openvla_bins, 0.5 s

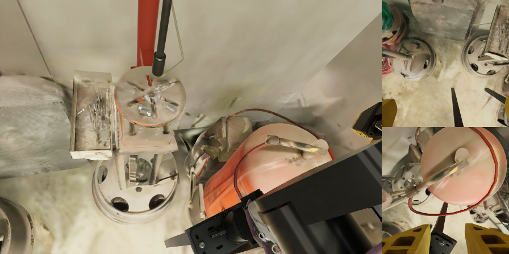R 321 15 438, -5 13 99, 81 59 -4, 29. L -407 2 190, -39 0 92, 87 -31 38, 94. Camera 567, 21 -45 -87

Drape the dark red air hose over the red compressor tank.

129 128 128 128 128 128 82 128 128 128 128 128 128 255
